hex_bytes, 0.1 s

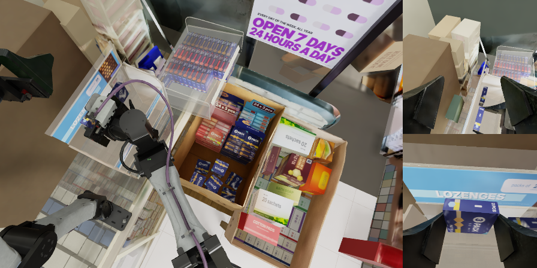R -294 597 238, -91 5 41, 41 -3 91, 69. L -322 353 259, 10 8 99, 100 0 -10, 87. Camera 1228, 0 95 30, 100 0 0

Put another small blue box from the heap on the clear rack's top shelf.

7BE7FE80C8037D981A413800800800800800800000
